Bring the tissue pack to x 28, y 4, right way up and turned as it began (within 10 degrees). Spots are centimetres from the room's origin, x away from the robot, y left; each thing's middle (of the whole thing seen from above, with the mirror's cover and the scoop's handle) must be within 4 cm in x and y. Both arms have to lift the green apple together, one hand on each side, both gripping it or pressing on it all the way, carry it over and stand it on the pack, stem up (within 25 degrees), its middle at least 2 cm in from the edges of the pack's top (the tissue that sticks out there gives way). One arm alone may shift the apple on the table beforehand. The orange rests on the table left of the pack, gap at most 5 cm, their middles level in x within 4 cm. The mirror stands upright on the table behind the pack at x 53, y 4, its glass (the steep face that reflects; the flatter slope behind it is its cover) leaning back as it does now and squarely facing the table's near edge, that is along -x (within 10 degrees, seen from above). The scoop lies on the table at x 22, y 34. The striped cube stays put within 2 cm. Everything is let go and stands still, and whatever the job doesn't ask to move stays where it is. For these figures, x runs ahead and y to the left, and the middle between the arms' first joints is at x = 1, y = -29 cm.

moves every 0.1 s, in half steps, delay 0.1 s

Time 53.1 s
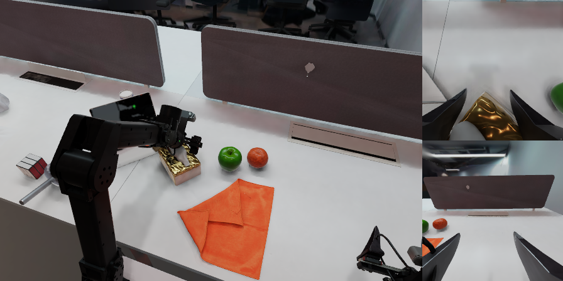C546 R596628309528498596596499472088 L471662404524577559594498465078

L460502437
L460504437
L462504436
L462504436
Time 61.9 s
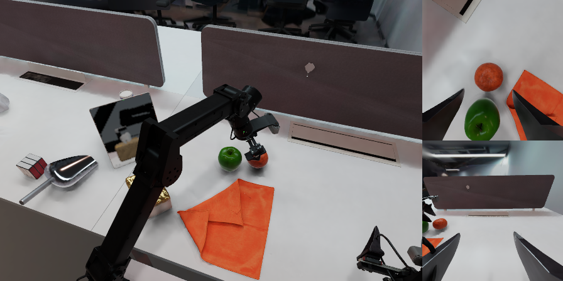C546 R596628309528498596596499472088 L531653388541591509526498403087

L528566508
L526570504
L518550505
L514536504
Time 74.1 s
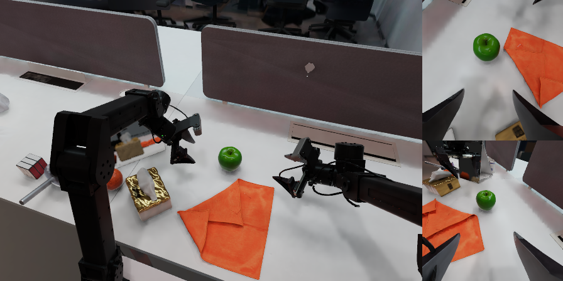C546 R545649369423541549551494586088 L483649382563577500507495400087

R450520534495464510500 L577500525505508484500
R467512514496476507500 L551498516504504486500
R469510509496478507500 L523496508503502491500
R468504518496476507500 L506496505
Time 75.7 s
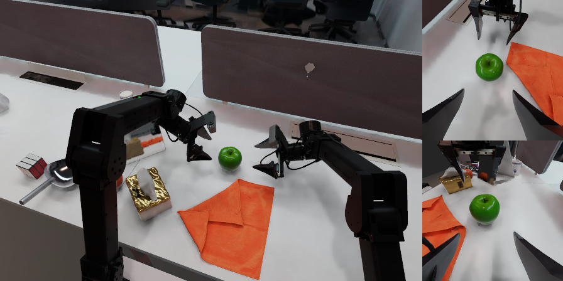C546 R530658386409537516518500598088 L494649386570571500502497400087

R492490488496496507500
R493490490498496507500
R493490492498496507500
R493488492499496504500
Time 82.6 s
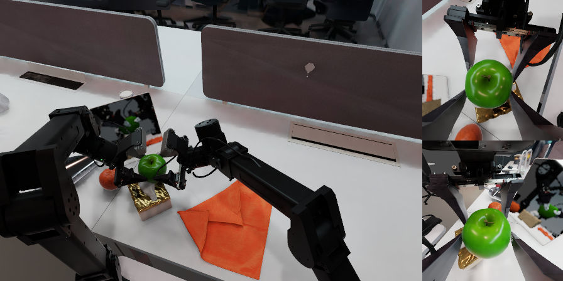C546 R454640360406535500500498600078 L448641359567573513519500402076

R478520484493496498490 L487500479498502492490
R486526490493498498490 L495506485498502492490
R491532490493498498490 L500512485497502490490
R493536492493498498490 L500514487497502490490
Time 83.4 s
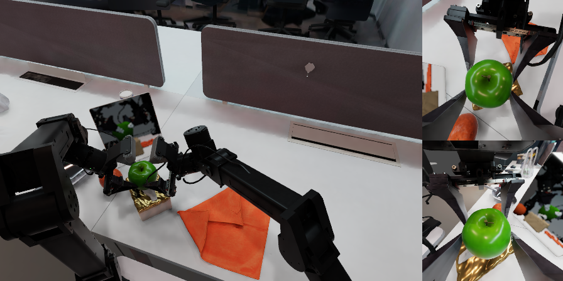C546 R448644357406535498498498600078 L442645355566574514522500402076

R496530495495500497490 L505508490497504490490
R501524496495498497490 L510504491497504490490
R503520497495498497490 L512500492497502490490
R503520495493498498490 L512498492497502490490
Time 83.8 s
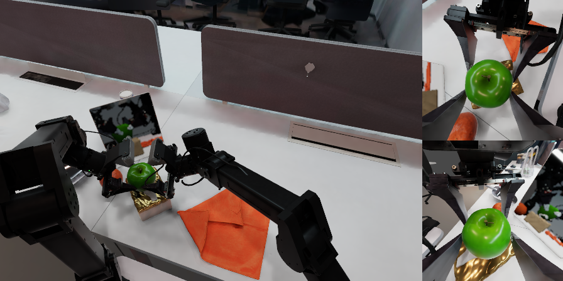C546 R447645356406535499498498600078 L441647355566574514521500402076

R503520497493498498490 L512498492497502490490
R503520497495498497490 L512498492497502490490
R503518495495498497490 L512498492498502492490
R503516495 L512496492498502492490
R503514495 L511496495498502494490
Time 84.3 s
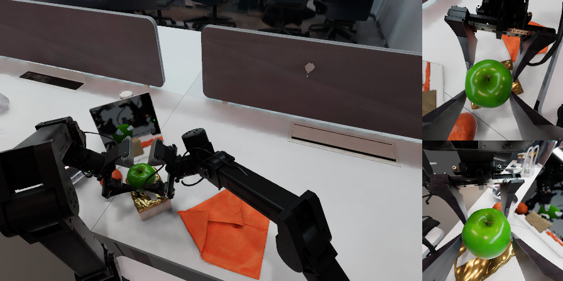C546 R447646356406535498498499600078 L441647355567573514521499402076

R501512496 L509496495498502494490
R501512498 L509496495
R502512499 L507494496
R502512499 L507496496
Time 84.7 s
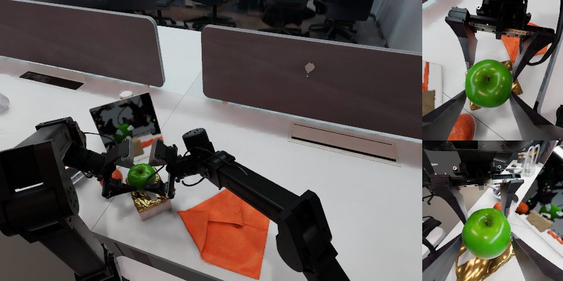C546 R447646356406534497497500600078 L441647355568572514522498402076

R500512500 L505496496
R500512500 L506496498
R500512500 L506496498
R501512502 L504496499
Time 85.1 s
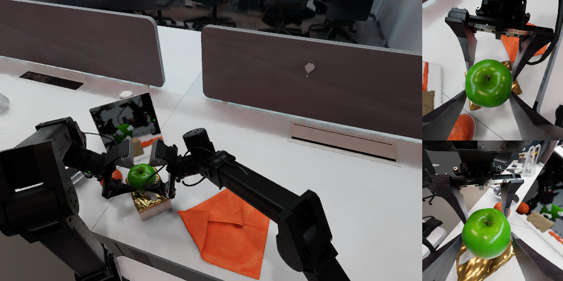C546 R447646356406534496496501600078 L441647354568572513521498402076

R501512502 L504496499
R499512502 L504496499
R499512502 L504496499
R499512502 L504496499
R499512502 L504496501
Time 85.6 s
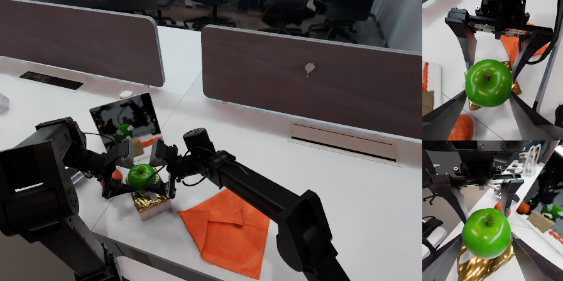C546 R447646356406534496496501600078 L441647354568572513521498402076

R499512502 L504496501
R499512502 L504498499
R499512502 L504496501
R499514502501502498514 L504496501501502498514
R499514502501502498510 L504498499501502498513
R499510502501502498507 L500500500498498501509
R494470495506496506500 L472522504497496518500
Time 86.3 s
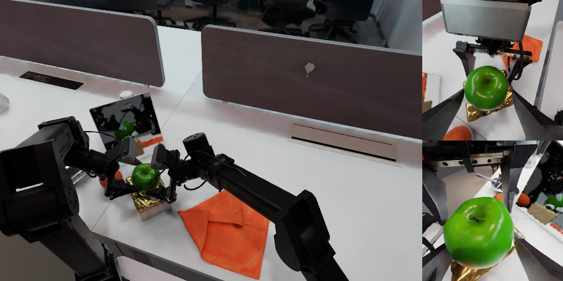C546 R448655357409541498501506600087 L446643354575565512518498402087

R491452497510494512500 L472524504498496520500
R493458496507494510500 L477520501496498516500
R519460494504494507500 L465490496497500509500
R545462497 L454462493
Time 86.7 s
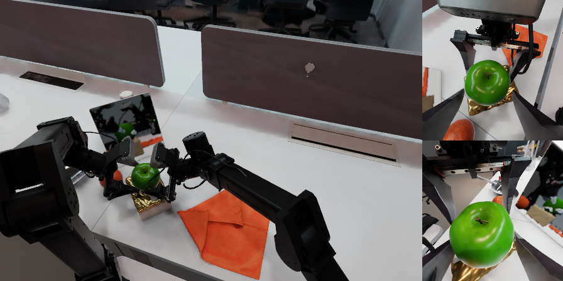C546 R448650356407538498499503600087 L442645354571570513520498402087

R538472501 L468466491
R547482502502504501500 L465472496501500504500
R558490493500508500500 L450470509504496507500
R567484488501512502500 L442476524510492512500
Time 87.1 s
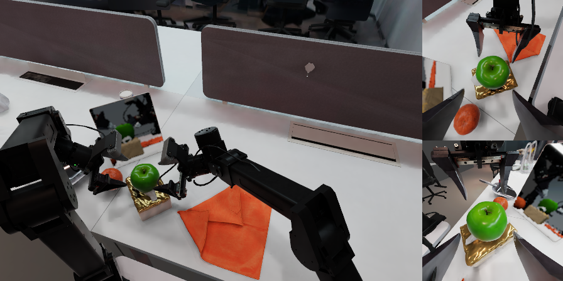C546 R457645355407537499500503600087 L434638355569571516522500403087

R568480490503518503500 L445488531510492512500
R569488492502522501500 L443496540514490512460
R568494490502524499500 L441500545517488516460
R568496490502524499500 L439498546521488514460
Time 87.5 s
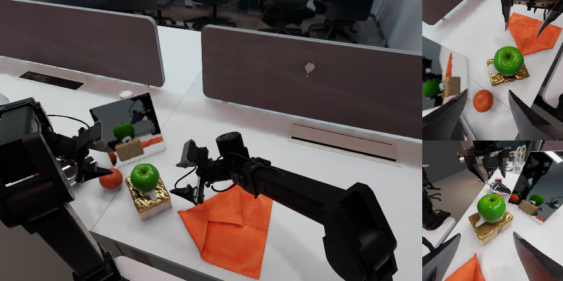C546 R470642352407536508510502600087 L424635361562573526528510405063

R570496489502526501500 L437498548523486514477
R570498489502526501500 L437496548527486513489
R570498489502528501500 L440492550529488512500
R570498489502528501500 L440492552528490510500
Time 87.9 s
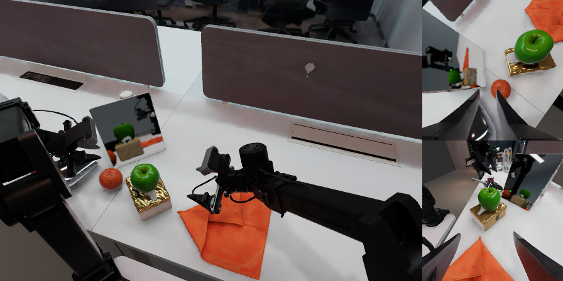C546 R484640348409536522524501597087 L413634369553573542535526410031

R570498489502526501500 L444492555526490511500
R570498489502526501500 L447494558524490509500
R572500489500526500500 L448492562521492508500
R572500489501526502500 L450492563519494507500
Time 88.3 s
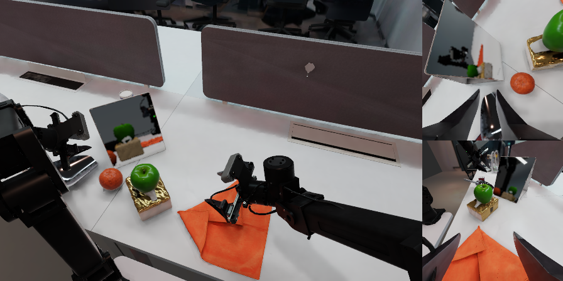C546 R499639343414534538540500592087 L401634380545569557538543418030

R572502489501526502500 L453494565517494507500
R572502489502526501500 L457494565514494506500
R571500487502526501500 L460494567514494506500
R571500487501524502500 L460494567514496506500
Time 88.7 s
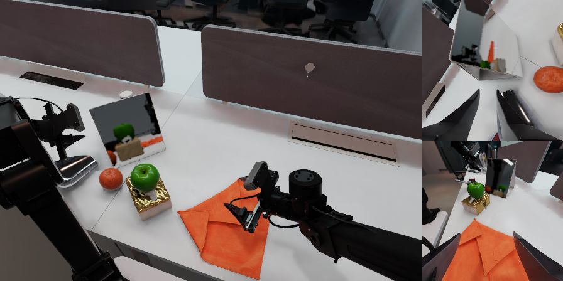C546 R511638340419533549552499586087 L394634390541566563539550423030

R571502487501524502500 L460492567514496506500
R573504486501524502500 L473494542509496503500
R573504486500524500500 L489494518505498503500
R573502486500522500500 L498494507
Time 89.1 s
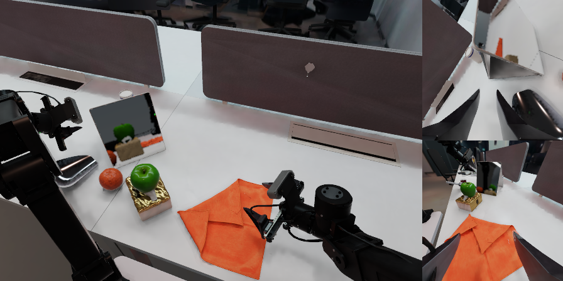C546 R526636335427530562564498577087 L388634399538563568540555427030

R573506484498522501500 L498494507
R571510480496522501500 L498496507
R571510480496520501500 L497496505
R571510480496518501500 L497498505
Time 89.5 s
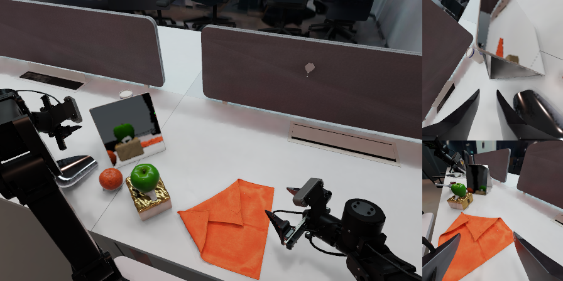C546 R538635332435528571573497568087 L388633400538563568539556427030

R569510479494516502500
R563510479494516502500
R552512480494512502500
R543512485494510502500
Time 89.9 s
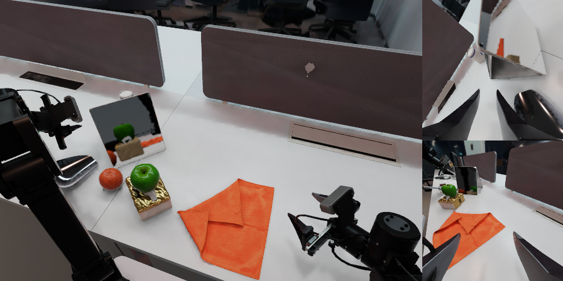C546 R551634329443527578580498559087 L388633400537562569539556427030

R524514491494506502500
R519512492496504501500
R520512492496504501500
R523510493496506501500
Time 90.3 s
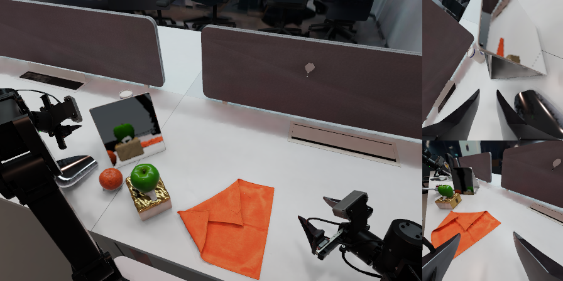C546 R556634327446526580583499556087 L388633400537562569539557427030

R519512492496504499500
R517512493496504499500
R515514493494504502500
R515514495494504502500
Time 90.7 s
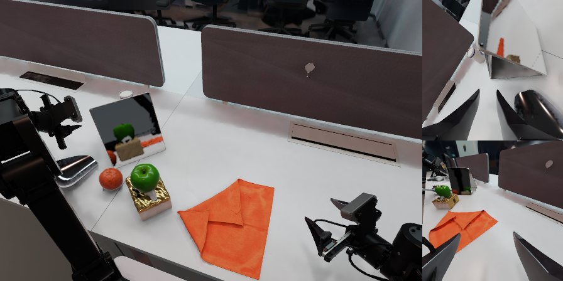C546 R560633326448526582584499554087 L388633400537562569539557427030

R515512495496504501500
R510512497
R504512499
R502510499
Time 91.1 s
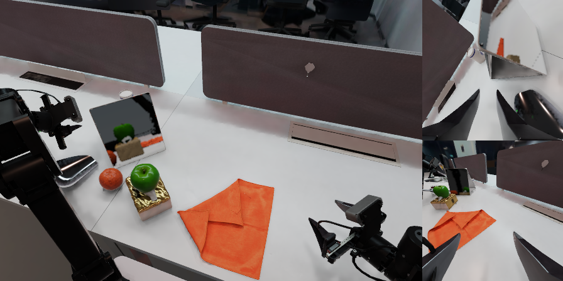C546 R562634325450526583585500552087 L388633400537563569539557427030

R502510499
R502512499
R502510499
R502506499
hold
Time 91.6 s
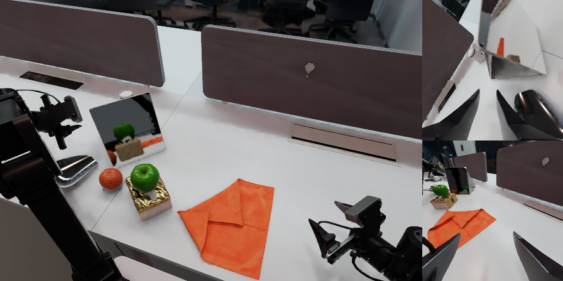C546 R562635325450527582585500552087 L388633400537563569539557427030

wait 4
L514510512
L527522527
L534526536
L534524538502498499500
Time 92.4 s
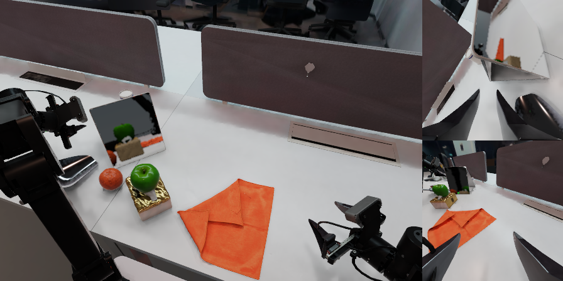C546 R562635325450527582585501552087 L392636403537563568539556427030

L517516522
L515508516
L519504515
L523502514
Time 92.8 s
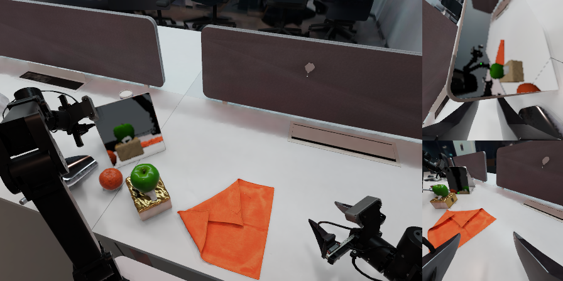C546 R562635325450527582585501552087 L396639408537562569540557428030

L520498511
L507496504500498500470
L502496501500498500470
L499494498501498502485
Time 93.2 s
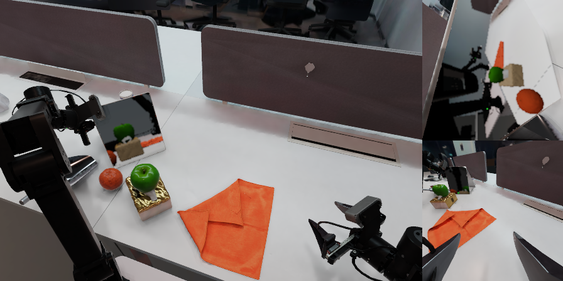C546 R562635325450527582585501552087 L399639410537562569540556428009

L501500496
L501500496
L501500496
L501488496
L499478496
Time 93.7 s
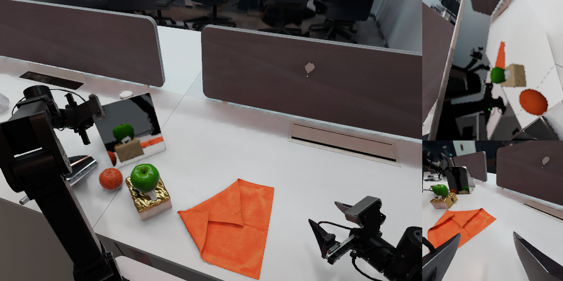C546 R562635325450527582585501552087 L399639410536563569540557428003

L499470498
L502464499
L502470501
L505476503507504496498
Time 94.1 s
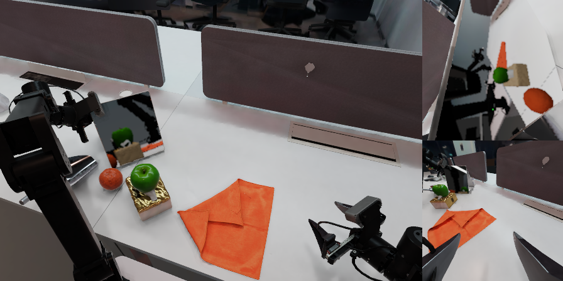C546 R562635325450527582585501552087 L399637409534566567540554426003

L506478505507504496498
L506478505507504496498
L506478505507504496498
L506478505509504495498
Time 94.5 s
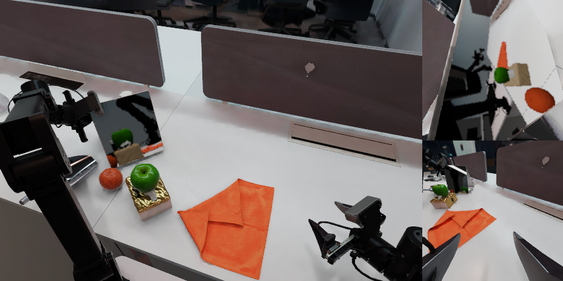C546 R562635325450527582585501552087 L399636409534566567540554426003

L508480506509504495498
L508482506509504495498
L510482505507504496498
L509486503505504496498
